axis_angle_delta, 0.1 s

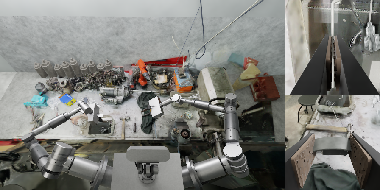R 465 12 177, -15 81 -57, 99 17 -2, 37. L 448 373 84, 3 -26 -97, -100 -8 -1, 1. Camera -159 18 1373, 56 0 -83, 0 -100 0

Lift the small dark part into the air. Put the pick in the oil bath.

right position: -0.4 1.3 0.1; rotation: 0.99 0.07 0.09 5.8; gripper: 0.0
left position: -0.3 0.5 -3.7; rotation: 0.37 0.73 0.58 0.4; gripper: 0.0
